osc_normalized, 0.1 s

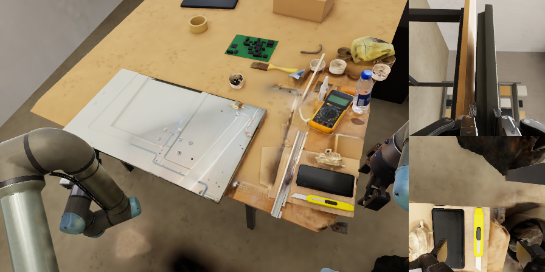R 329 -264 150, 3 14 -99, -97 23 0, 87. L 527 607 15, 100 10 0, 0 0 100, 21. Camera 1 -2 851, 56 18 -81, 10 -98 -15

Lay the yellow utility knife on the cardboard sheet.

[0.000, 0.000, 0.000, 0.000, 0.000, 0.000, -1.00, 0.001, 0.000, -0.004, 0.000, 0.000, 0.000, 0.22]
